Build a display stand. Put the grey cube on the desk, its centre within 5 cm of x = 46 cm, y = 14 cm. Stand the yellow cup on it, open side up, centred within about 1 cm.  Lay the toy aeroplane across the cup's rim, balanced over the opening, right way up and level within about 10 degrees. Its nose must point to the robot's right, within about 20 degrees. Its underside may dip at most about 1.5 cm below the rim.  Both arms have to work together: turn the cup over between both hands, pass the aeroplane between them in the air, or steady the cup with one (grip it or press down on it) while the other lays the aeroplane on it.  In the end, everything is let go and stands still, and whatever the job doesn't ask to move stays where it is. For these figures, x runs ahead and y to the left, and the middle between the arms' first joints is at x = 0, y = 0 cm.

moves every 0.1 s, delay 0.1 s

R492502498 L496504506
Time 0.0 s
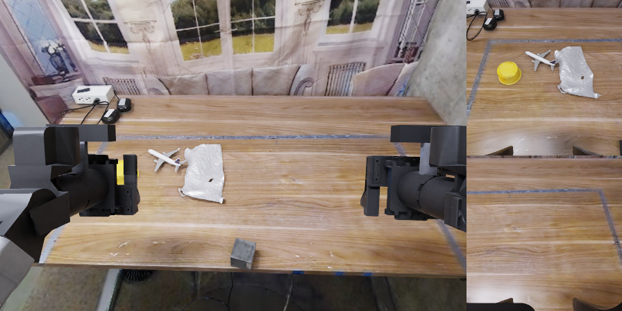C547 R568612323504568573600499496074 L441611325501567574600500499074

R485503497500501500500 L493509512499498500500
R472507494500502500500 L487517522498497500500
R466510491500504500500 L482526531496496500500
R466514489500507500500 L480529534496496500500
R468516489499509501500 L480528536497496500500
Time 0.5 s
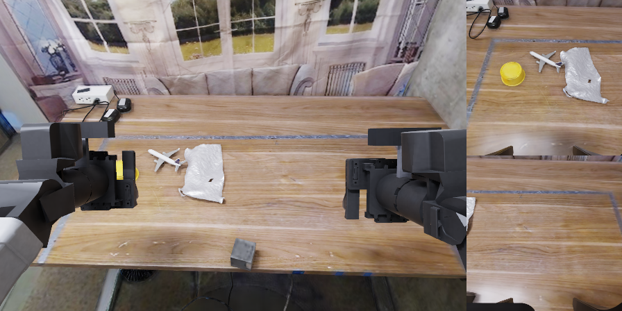C547 R555612321501567574600499500074 L437617332497569572600500504074

R469517490499510500500 L481524536499497500500
R468516491500511500500 L480522538500497500500
R480515494500510500500 L485517529
R480518494499510500500 L484519529499498500500
R478520494498510499500 L483521530499497500500
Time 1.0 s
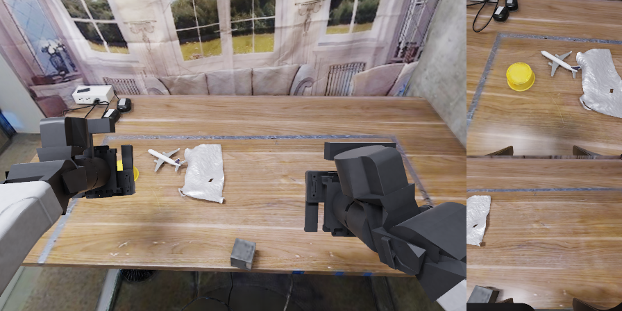C547 R540615318505566575600500494074 L430626344493571570600500509074

R469522492498509499500 L480525536498497500500
R476519493498507499500 L484523526498497500500
R479517494498509499500 L484525525497497500500
R478514493499510499500 L482524527497497500500
R470515492499509498500 L478526534497496500500
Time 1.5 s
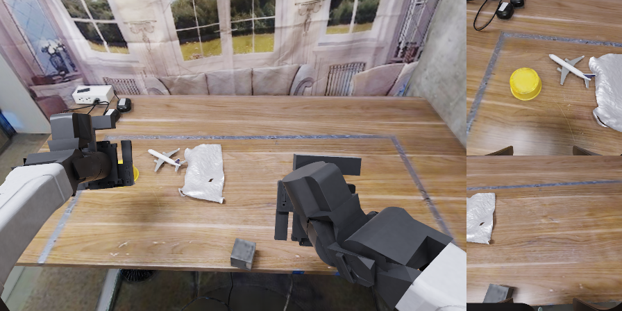C547 R528619316507566575600500490074 L425632354491572569599500512074

R477512492499507498500 L481524525497496500500
R479512493499508498500 L482527522496496500500
R477512492500509498500 L483528522496496499500
R469513492500509498500 L480530529496495499500
R477512492499507498500 L483528520496495499500
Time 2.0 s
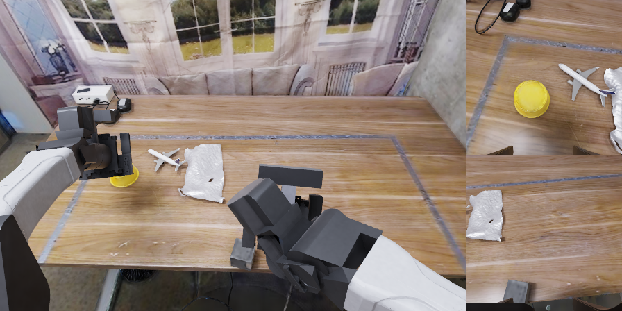C547 R511623312509566575599500487074 L418640367489573568599500516074

R480515493499508498500 L486526512496496499500
R481516494500509498500 L489522508496496500500
R476517494500508497500 L490518510497496500500
R480524496499506497500 L491517507497497500500
R492526501499506497500 L493518501496497499500
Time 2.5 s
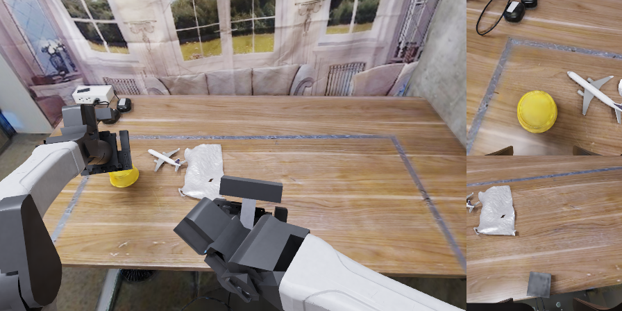C547 R500628310513566574598500483074 L415642372487573567598500518074

R500525504500506497500 L494517498496498499500
R502522506501506497500 L495516498496498499500
R502521505501505498500 L495516498496498499500
R503521505500504498500 L496516498496498499500
R505521504500503498500 L496517497496498499500
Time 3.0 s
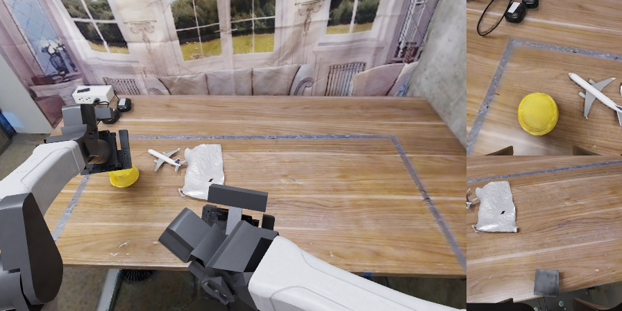C547 R499632312516565574598500479074 L415642372487573567598500519074

R506521504499503497500 L496517497496498499500
R507521505499503497500 L496517497496498499500
R508521505499504497500 L496517497496498499500
R508519504499503497500 L496517497496498499500
R508517503499503497500 L496516497496498499500
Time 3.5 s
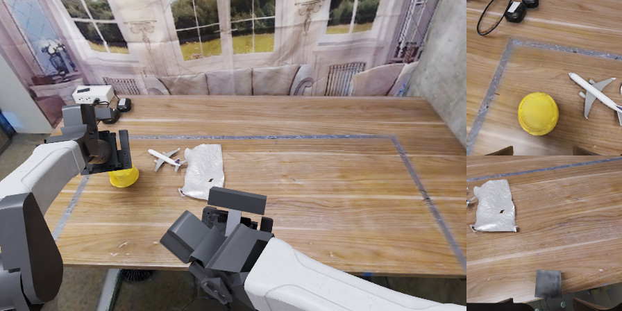C547 R498636313516565574598501478074 L415645372487574566598500519074

R507514502499503497500 L497511497497498499500
R508513502499502497500 L498505498
R508513501499502496500
R508513501499502496500
R509513501499502496500
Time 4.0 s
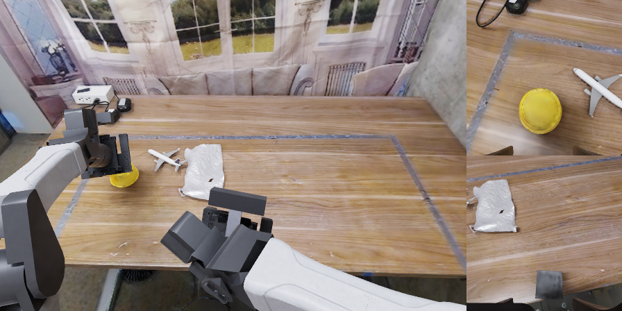C547 R498636313516565574597502478074 L414647371487575565598500521074

R509513501499502496500
R509513501499502496500
R509512501499502496500
R509512501499502496500
R509512500498502496500
R509512500498502496500
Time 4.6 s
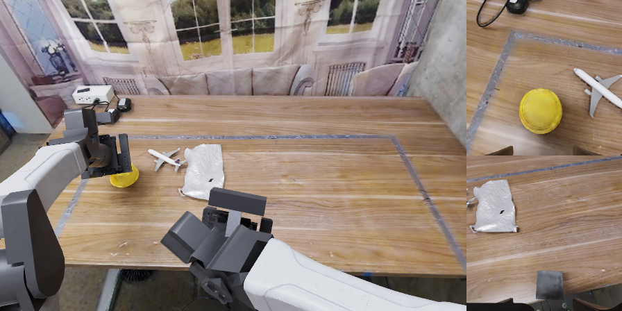C547 R498636313516565574597502478074 L414646371486575565598500521074

R508511500499502496500
R507510500499502496500
R507510499499502496500
R506509499499502497500
R506509499498501497500
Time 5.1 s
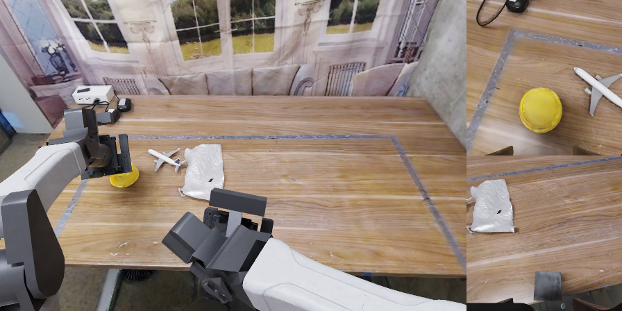C547 R499637314517565574597501477074 L414647371486576564598500521074

R506508499498501497500
R506508499498501497500
R506508499498501497500
R506508499498501497500
R506508499498501497500
R505508499499501497500
R505507498
R504504498
R503502499
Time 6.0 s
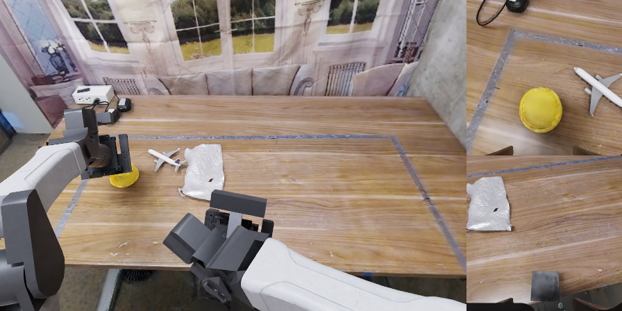C547 R500639314519565573597499476074 L414647371486576564598500521074

hold
hold
R502505501 L500500503
R502511503 L499501506
R503523507500502500500 L496503513
R502532511 L495506518
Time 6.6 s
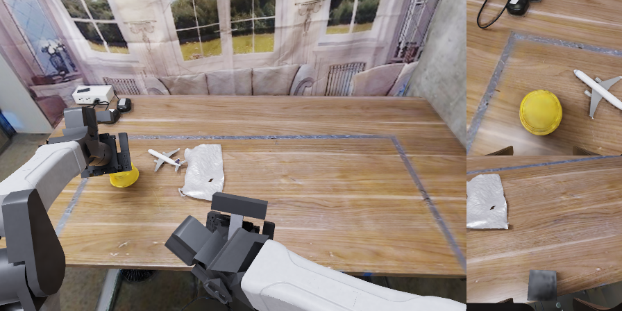C547 R501642314520565573597497476074 L413646373486575565598500521074

R501534514501502501500 L493509521
R498531515 L493510521
R493517512502500503500 L495508512
R492511512503499504500 L496508511
R492509511503499504500 L497508510
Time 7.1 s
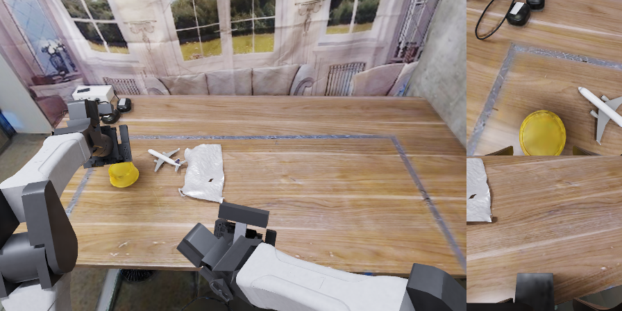C547 R504654317524566571596495472074 L411648382486574565598500522074

R494510509502499503500 L497508512
R496512508 L498511510
R496511507 L499513505
R496509506 L499513504
R496508505 L499511504
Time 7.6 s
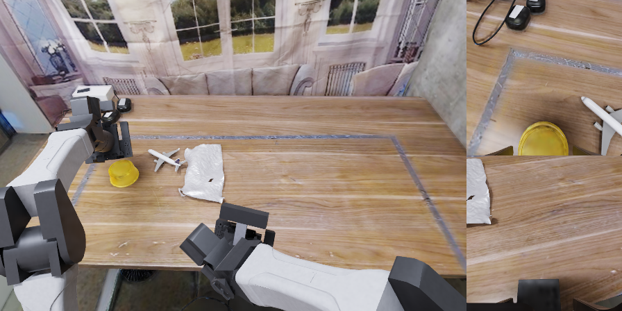C547 R504658320524565572596497471074 L409650388486574565598500522074

R496507504 L499509504
R496507504 L499509504
R496508504 L500510503
R496506504 L500509501
R496504502 L501508499
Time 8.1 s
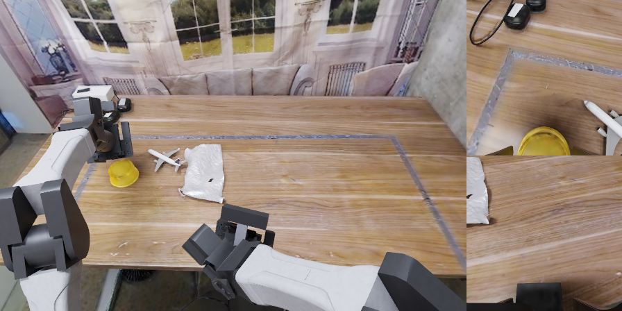C547 R504661321524564573596497471074 L409652390486575565598500522074

R495502501 L501506499
R495501501 L501504499
R496502500 L501504499
R496502500 L501505499
R496502500 L501505499
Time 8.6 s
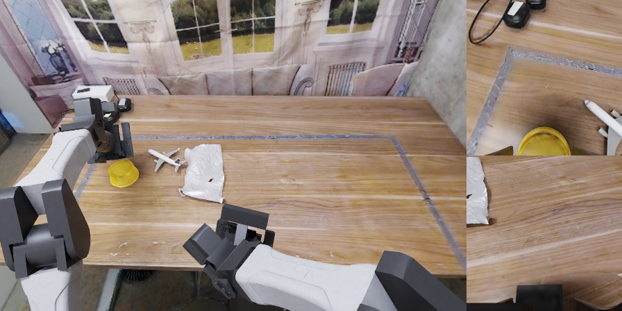C547 R504661321524564573596498471074 L409652390486575565598500522074

R496501500 L501505499
R496501500 L501505499
R496501500 L501505499
R496501500 L501505499
R496502500 L501504499
R496501500 L500502499
R497501500
R498501500
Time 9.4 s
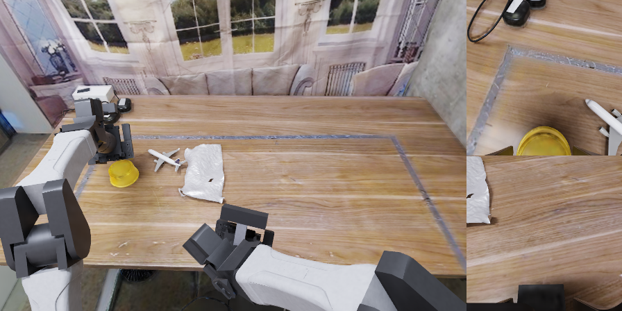C547 R503661321523565573596498472074 L409653390486575564598500522074

R498501500
R498501500
hold
hold
hold
hold
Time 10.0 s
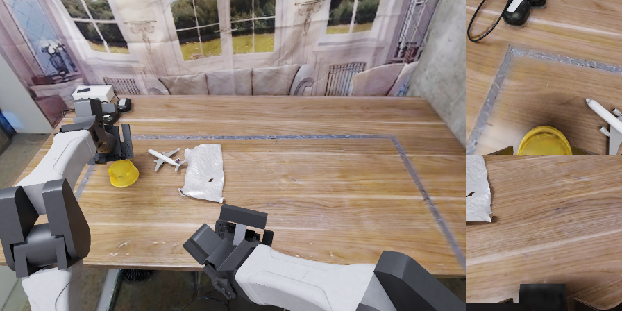C547 R503662321522565573596498473074 L408653389486576564598500522074

hold
R500500500500500500460
R500500500500500500460
R500500500500500500460
R501500500500500499460
R501500500500500499460
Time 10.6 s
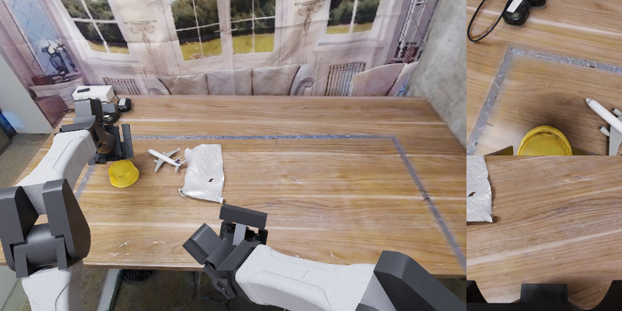C547 R502662321521565573596499473047 L408653389486576564598500522074

R501500500500500499460
R501495500 L501500500
R501490500 L502500500
R494478506500498500490 L502500500
R488466511500496499490 L503500501
R477462521501494500490 L503500501
R471465527501493501490 L503500501
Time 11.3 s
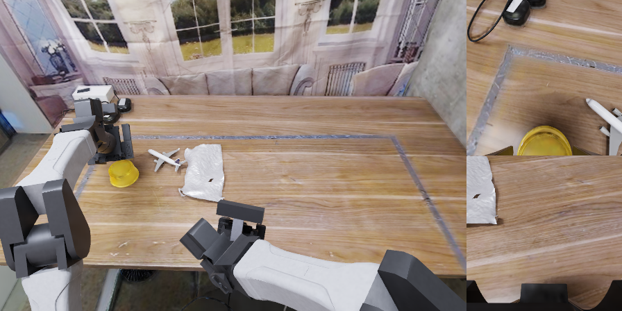C547 R499655324519565574597499476047 L408653389486576564598500522074

R472476527500492499490 L503500501
R474492525498491497490 L503500501
R473501524497491496490 L503500501
R470503526497491497490 L502500501
R478500518498493498490
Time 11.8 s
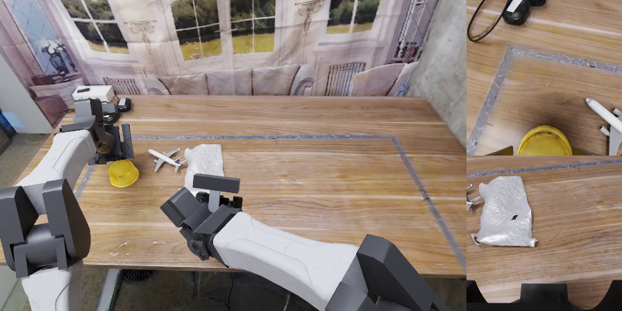C547 R486652336512565575599499485047 L408653389486576564598500522074

R478499519499493499490 L501501500
R476499522500493499490 L501503500
R470501528501492500490 L501504500
R478501521500494500490 L501504501
R483504515500494500490 L502508500
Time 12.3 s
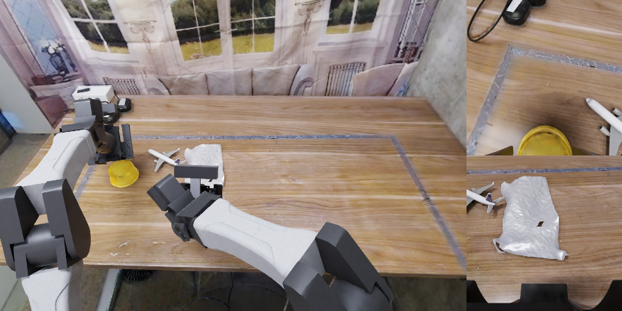C547 R476656345505566575600498495047 L408653389486576564598500522074

R485504513500495500490 L501511500
R484503514501496501490 L501513501
R488505511501497501490 L501513501
R493505507 L501512503
R495503505 L501512502
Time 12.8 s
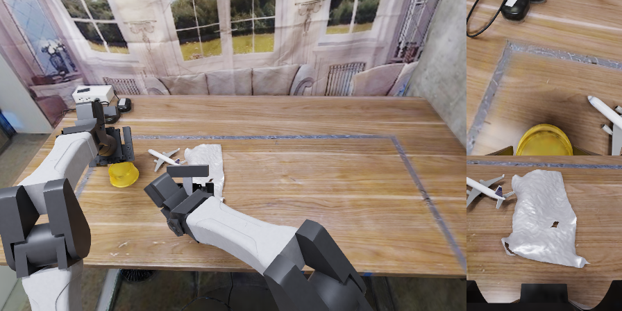C547 R473661348503567574600496499047 L409656389486576563598500522074

R495500505503500502490 L501510503
R496501505503500502490 L501511503
R497503504 L501511503
R498505502 L501512502
R499505501 L501512502
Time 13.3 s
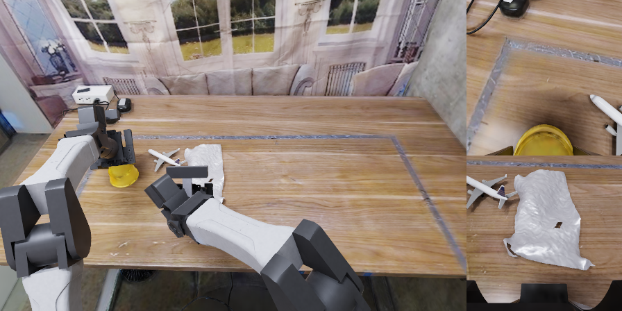C547 R472661349502566575600498500047 L409659389486576563598500522074

R499503501 L501511502
R500502501 L501508503
R500502500 L501506502
R500502500 L501505502
R500502500 L501505502
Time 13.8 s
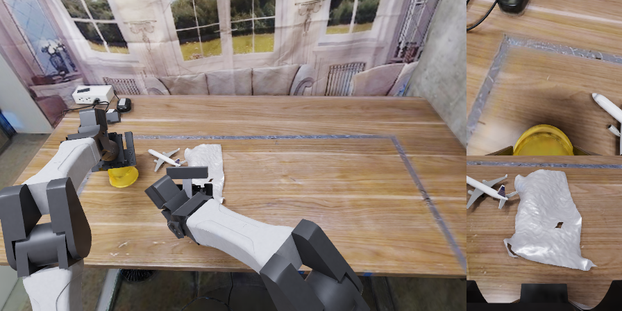C547 R471662349502566575600498500047 L409660389486576563598500522074

R500502500 L501505501
R500502500 L501505501
R500502500 L501505501
R501502500 L501505501
R501502500 L501505501
R501502500 L501505501
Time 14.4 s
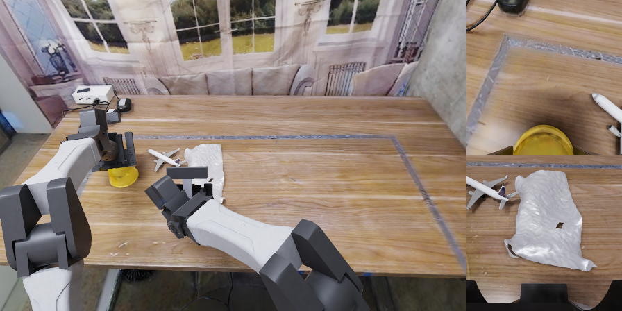C547 R471662349501565576600499500047 L409661389486576564598500522074

R501502499 L501503501
R501502499
R501502499
R501502499
R501502499
R501502499
R501502499
R501502499
R501502499
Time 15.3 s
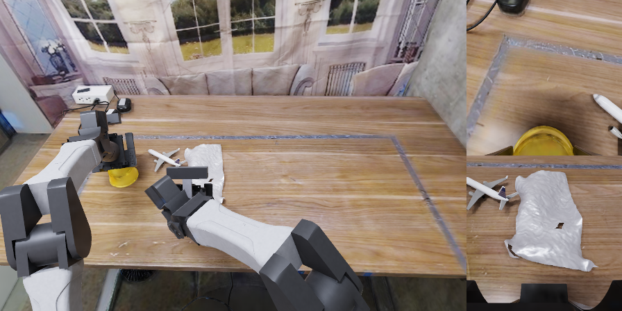C547 R471662349501565576600499500047 L408662389486575564598500522074

R501502499
R501502499
R501502499
R501502499
R501502499
R501502499
R501502499499501500528 L500501499500499500460
R501502499499501500528 L500501499500499500460
R501502499499501500527 L500501499500499500460
R501500499500500500507 L501500499500500500460
R500497500 L501501499499500500460
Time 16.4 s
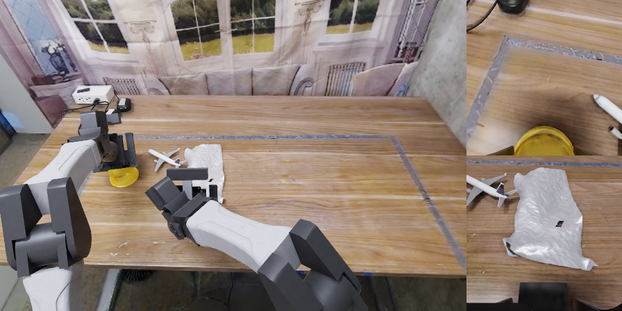C547 R472663349502566575600498499075 L408662389486575564598500522071

R500496500
R499493501
R498493501
R499493502
R498486499 L501495499
R498480496 L501489499
R498463490 L502476499500499498490
R500447484 L502463499501499497490
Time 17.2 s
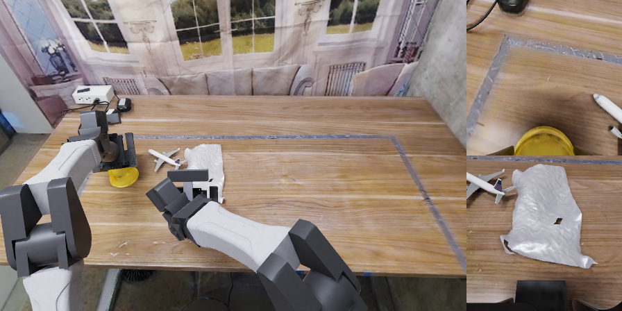C547 R473664348503567575600496499073 L409661389486576563598500522071

R498432481502500504500 L505456501504498491490
R494418481504499507500 L507452501506498485490
R493429488505500508500 L507462500505499487490
R495440498506498513500 L508460498506498483490
R498454505506495516500 L507456498508497480490
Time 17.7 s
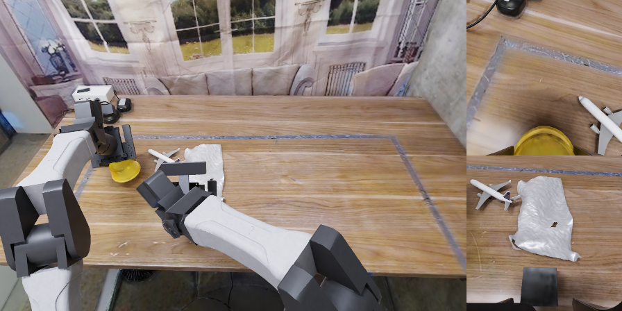C547 R472648342500566575600499501073 L412655388496578563596485525071

R499464510506492521491 L510450498509496476490
R497464518508489526491 L511442500510496474490
R493460526510487530493 L513434500511496473490
R488455528512486532500 L514428502512497472490
R482450527514484534492 L517430500511497472490
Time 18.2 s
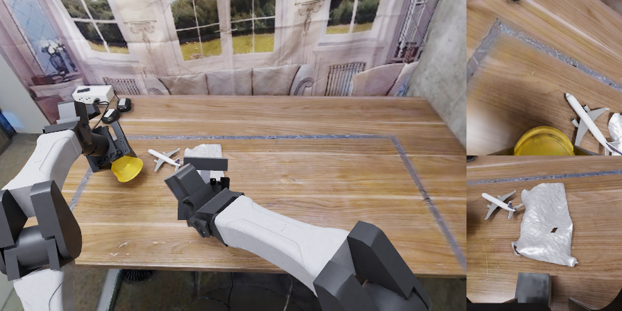C547 R477648347480562576597522508058 L416649387515575565584455532071

R480448525515483534500 L520432498510498472490
R481447523515483534492 L523438495508498472490
R483446523516483533500 L527442494507499471490
R485445522516483533492 L528447492505500471490
R485444520516483533500 L528451492505500471490
